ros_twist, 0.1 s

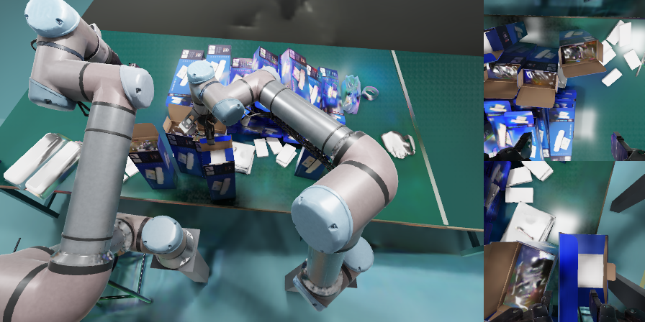R 360 200 444, 0 1 -100, -97 -25 0, 45. L 370 434 688, 46 4 -89, -1 100 3, 87. Camera -194 46 1226, 51 3 -86, 9 -100 2

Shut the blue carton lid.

right_twist: {linear: {x: -0.009, y: -0.022, z: -0.044}, angular: {x: 0.00, y: 0.00, z: 0.00}}
right_gripper: {position: 0.044}
left_twist: {linear: {x: 0.000, y: 0.000, z: 0.000}, angular: {x: 0.00, y: 0.00, z: 0.00}}
left_gripper: {position: 0.087}
